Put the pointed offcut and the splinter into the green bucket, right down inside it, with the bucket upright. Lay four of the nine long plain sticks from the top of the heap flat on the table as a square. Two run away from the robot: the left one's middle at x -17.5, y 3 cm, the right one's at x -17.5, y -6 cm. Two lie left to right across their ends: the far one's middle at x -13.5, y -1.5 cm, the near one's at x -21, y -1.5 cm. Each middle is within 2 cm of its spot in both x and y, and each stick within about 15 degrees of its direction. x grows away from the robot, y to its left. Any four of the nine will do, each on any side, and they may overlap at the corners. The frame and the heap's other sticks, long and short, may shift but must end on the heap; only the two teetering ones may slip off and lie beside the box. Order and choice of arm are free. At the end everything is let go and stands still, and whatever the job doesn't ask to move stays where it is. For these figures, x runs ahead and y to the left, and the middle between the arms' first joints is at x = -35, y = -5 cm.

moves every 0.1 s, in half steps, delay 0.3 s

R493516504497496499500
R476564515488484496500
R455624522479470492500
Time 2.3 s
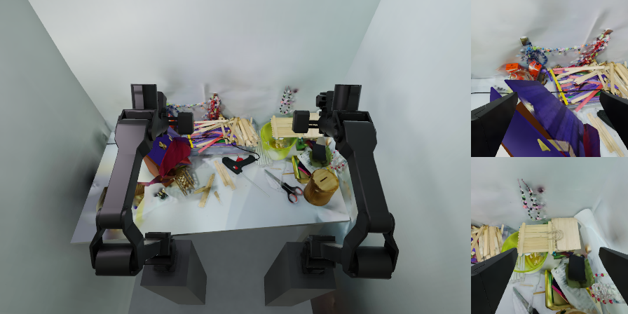C556 R566642379501564577600500499087 L452647379502565576600499499087

R436674515472456489500
R426696495469448489500
R426696469468446490500
R434676447471452492500
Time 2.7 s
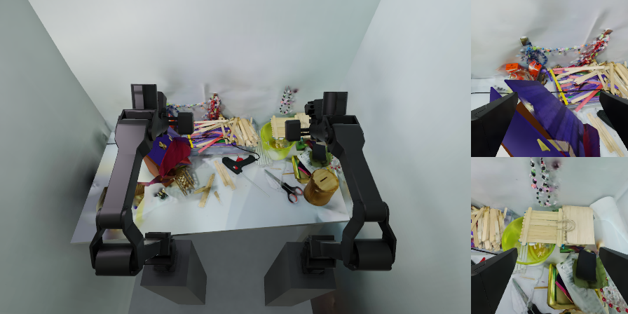C556 R560659382493571570599497513087 L452647379502565576600499499086

R452640443478462495500
R472586459487476499500
R488534481496490500500
R496506498
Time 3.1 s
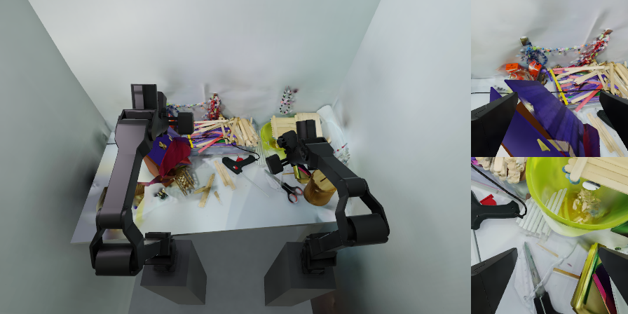C556 R546695375477585548588498547087 L452647379502565576600499499086

hold
hold
hold
hold
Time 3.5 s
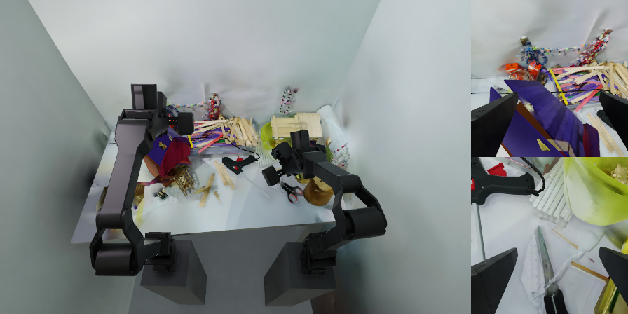C556 R544703372473586543584500554087 L452647379502565576600499498086

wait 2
R500504504500500500487 L498498501
R502510511500500500487 L496494500
R500512514500500500486 L496492500
R500512514500498500491 L497492499
R500512514500498500482 L496492500
R501512513500500500495 L494492499
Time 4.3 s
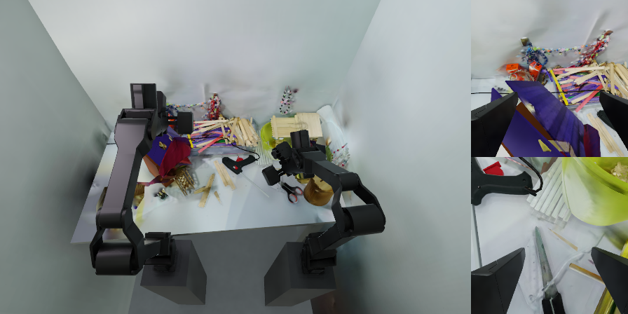C556 R544704373473586543585500553068 L451646379502565576600498499086

R500512514502500499480 L496492500
R500512514 L496494500
R500512514500500500480 L496492500
R501512516500500500495 L497492499
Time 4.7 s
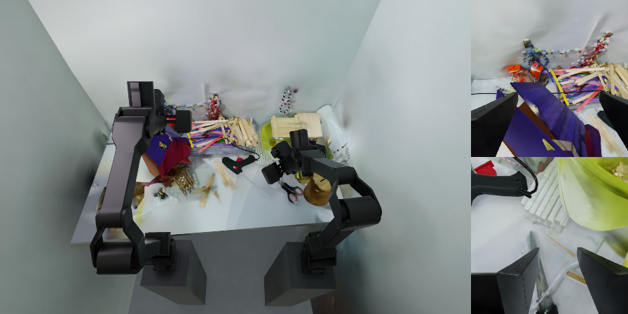C556 R544707375473586543584500554041 L450645379502565576600498499086

R501514513500500500486 L494492499
R499514510 L494494499
R500516504500500500495 L496494500
R499516503503500501506 L496492500
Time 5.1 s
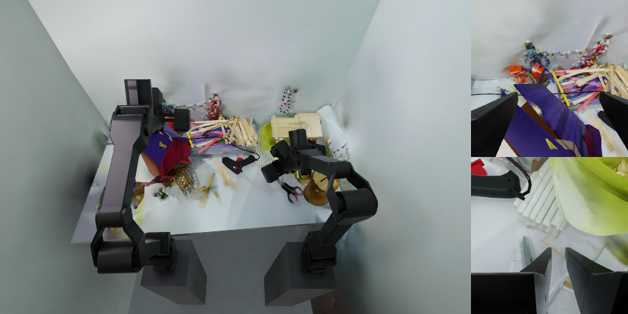C556 R544710378473586543585500553018 L450643379502565576600498499086

R500512500500514500500 L496492500
R500504500500528500500 L496492500
R500500500500500500500 L500500500
R500500500500500500500 L500500500
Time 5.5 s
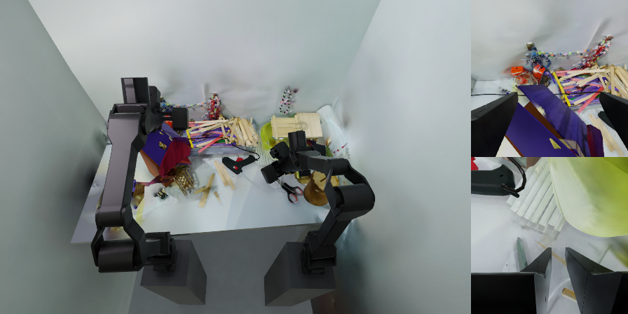C556 R544712379473586544585500553015 L448642379502565576600498499086

hold
R500502500500506500500
hold
hold
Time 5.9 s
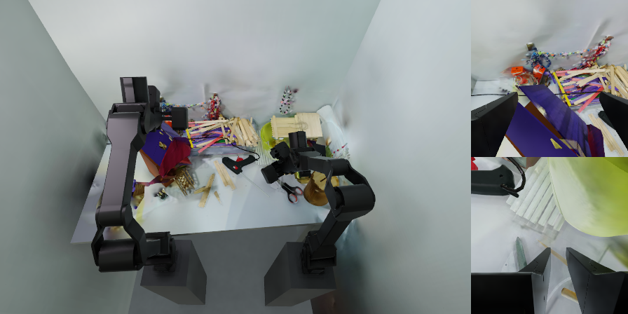C556 R544712379474586544586500551016 L448642379502565576600498498086

hold
R501502497497504499500 L498496501
R501504497497508499500 L497494499
R500502500500522500500 L494494499
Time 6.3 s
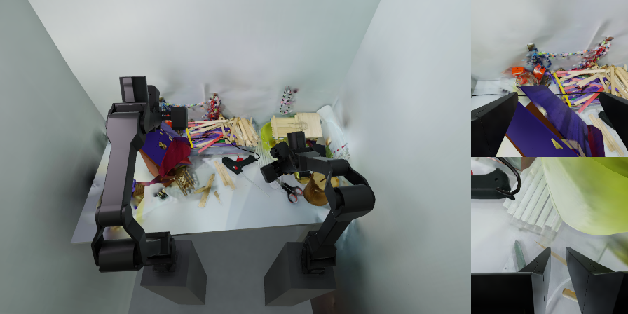C556 R544712379475586545587500549016 L448642379502565576600498498086

R502504499499534498500 L496494500
R502504499498538501500 L496494500
R502504499498538501500 L497492499
R503504498498540501500 L496494500
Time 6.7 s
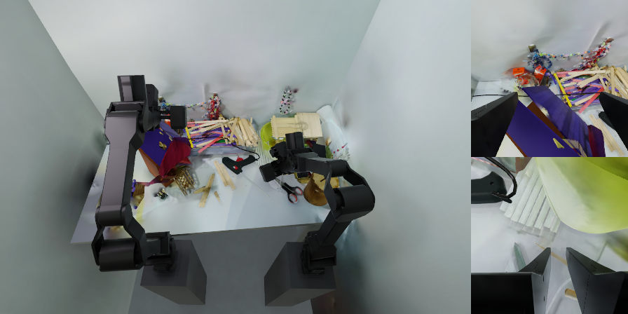C556 R544712380479586547591500540016 L447641379502565576600498498086

R502502496497540499500 L496494500
R503502498497538499500 L493494500
R503504498499540498500 L496494500
R503502498500540500500 L496494500
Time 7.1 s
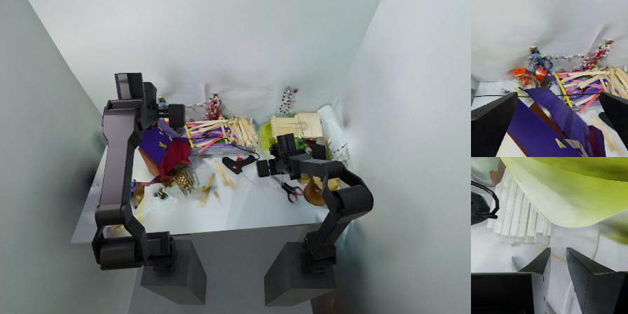C556 R545712380493586551599500515016 L447639379502565576600498498086

R502504496498538501500 L496494500
R505502497498538501500 L496494500
R502502496498540501500 L496494500
R501500497499510498500 L494492499
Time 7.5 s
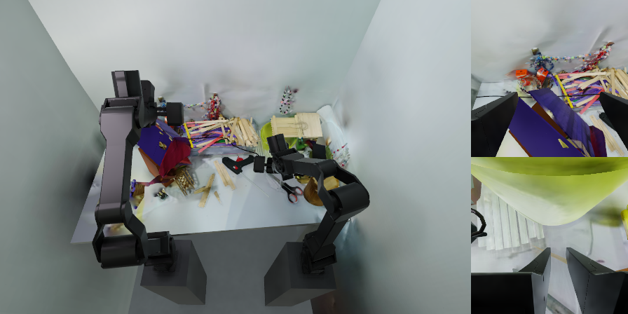C556 R545712380506586551599500488016 L446638379502565576600498499086

R499496498499478498500 L496494500
R501494497499460498500 L496494500
R500492500500462500500 L496494500
R498490501502464499500 L496494498
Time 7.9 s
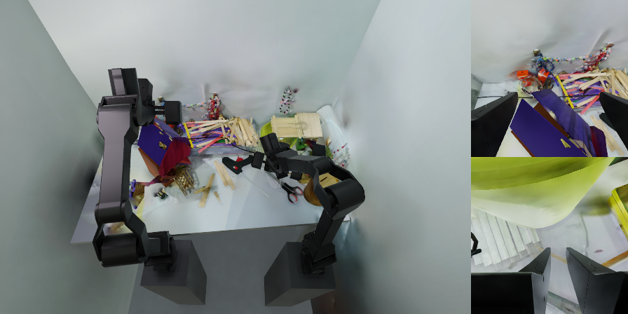C556 R545712379514586549596500473016 L445637379502565576600498499086

R497490499500464500500 L494494499
R497494499500462500500 L496494500
R497498499500462500500 L496494500
R499500498502462499500 L496494500
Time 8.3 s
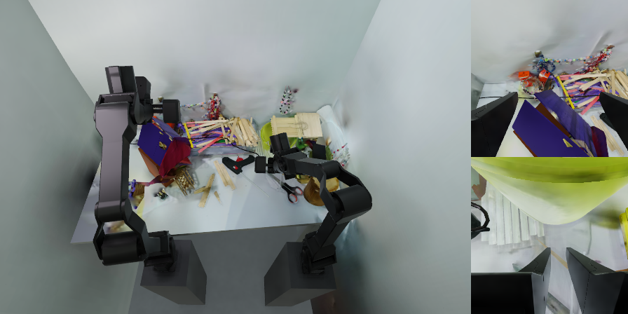C556 R545711379501586550600500500016 L444635379502565576600498499086

R501498497502462499500 L496494500
R502500496500462500505 L497494499
R501498497500462500505 L496494500
R501498497500462500505 L496494500
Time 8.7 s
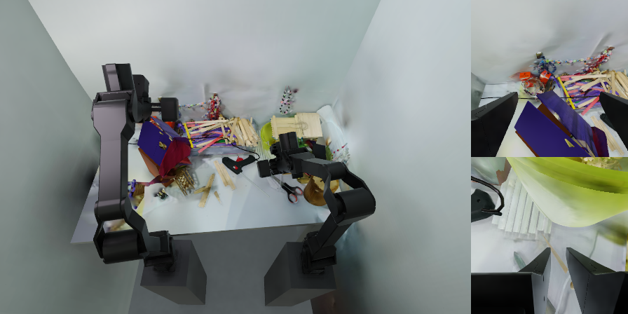C556 R545711379487586549597500526016 L443634379502565576600498499086

R500500496499464498500 L494492499
R500500496501462497505 L494496499
R500500496502462499500 L496494500
R501500497500478500500 L498496501
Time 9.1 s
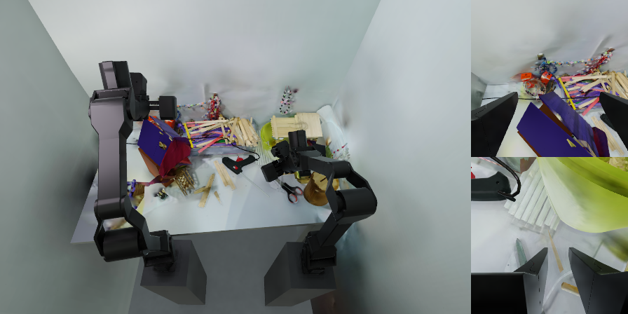C556 R545710379475586544587500550022 L442632379502565576600498499086

R501500497500492500500
hold
hold
hold
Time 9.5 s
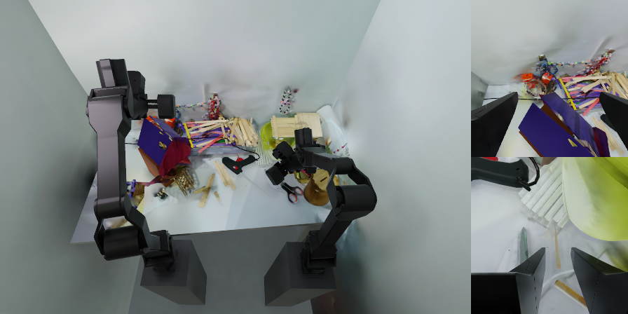C556 R545710378466586538575500566027 L442632379502565576600498499086

hold
R499502503500502500495
R498506504499504498495
R498510504500502500495
R499514503
R500510500500500500491
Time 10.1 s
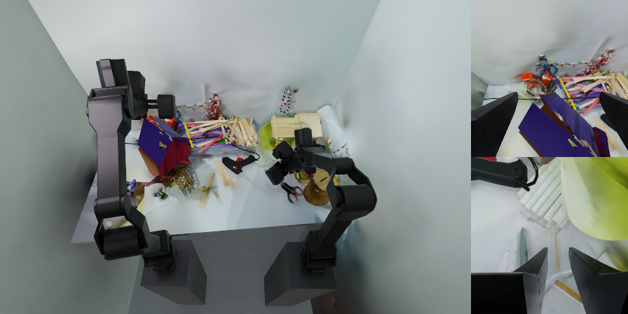C556 R545711378467586538575500566021 L442632379502565576600498499086

R499504498500500500493
R499502498499500498495
R499502498500500500496
hold
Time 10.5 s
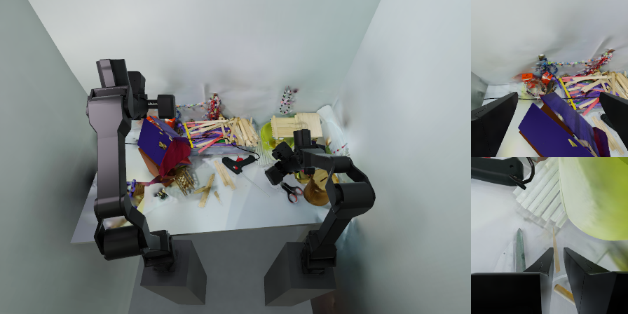C556 R545712379467586539576499565007 L442632379502565576600498499086

hold
hold
hold
R501490497498500501505
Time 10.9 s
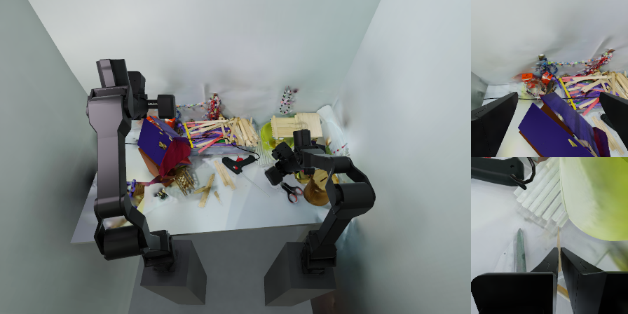C556 R545712378467586539576499565002 L442632379502565576600498499086

R501476497
R499468498
R498470501
R501472497
R501472494
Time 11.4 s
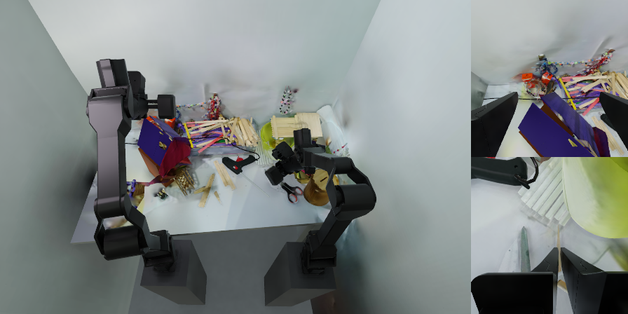C556 R545710377467587538576501565002 L442632379502565576600498499086

R501470490
R499468491
R499468491
R500468493
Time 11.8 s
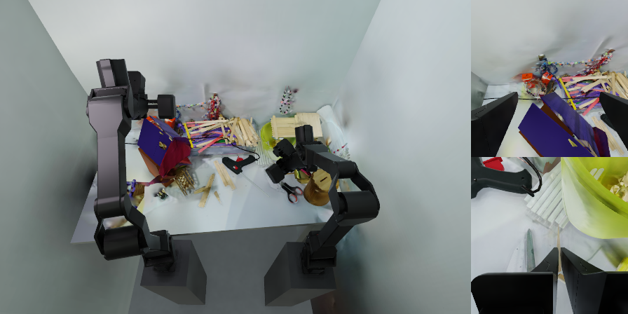C556 R545705376467587538576500565002 L442632379502565576600498499086

R502470492
R499466491
R499468491
R501468490
